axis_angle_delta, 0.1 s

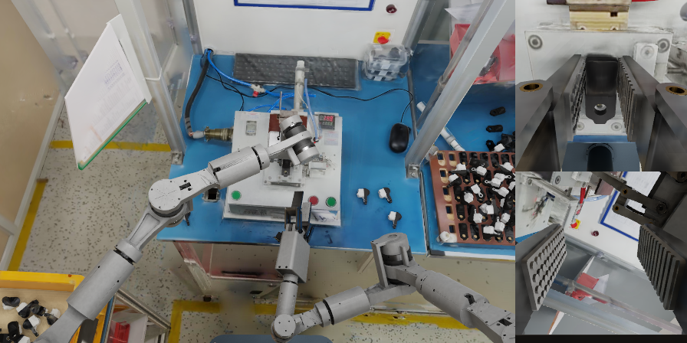R 437 -72 255, 98 -18 -6, 13 41 90, 48. L 572 -35 219, 25 -1 -97, -8 -100 -1, 21. Camera 0 17 1302, 45 2 -89, 1 -100 -2

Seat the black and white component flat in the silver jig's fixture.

right position: 0.0 0.0 0.0; rotation: 0.97 -0.13 -0.22 0.1; gripper: 5.0
left position: 0.0 0.0 0.0; gripper: 1.6
